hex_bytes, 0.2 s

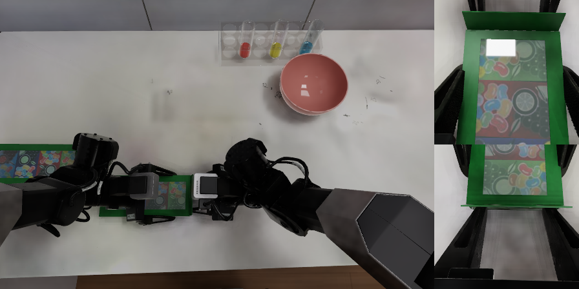R -46 604 81, -80 60 0, -1 -1 100, 52. L -101 606 80, 80 60 1, 1 1 -100, 87. Camera 622, 0 95 31, 100 0 0

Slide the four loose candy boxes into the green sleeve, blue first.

80A7FE8028008008007AF7F87F980680080080023D
